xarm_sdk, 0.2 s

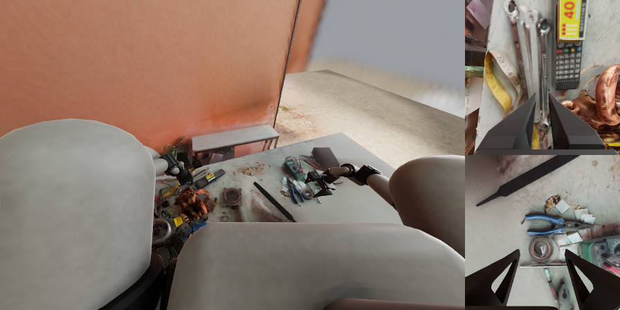R 435 -345 63, -7 43 -90, 99 17 0, 79. L 497 293 28, 15 -19 -97, -80 -60 0, 21. Base. Camera 63 60 692, 70 0 -72, 0 -100 1
right.set_servo_cartesian([435.3, -345.1, 62.8, -180.0, -26.1, 99.8])
right.set_gripper_position(744)
left.set_servo_cartesian([497.4, 292.9, 27.9, -179.8, -14.0, -53.0])
left.set_gripper_position(196)
base.move(0.0, 0.0, 0.0)

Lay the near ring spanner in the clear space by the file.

right.set_servo_cartesian([435.3, -345.1, 62.8, -179.9, -26.2, 99.8])
right.set_gripper_position(746)
left.set_servo_cartesian([497.8, 293.8, 25.1, -179.8, -14.0, -53.0])
left.set_gripper_position(209)
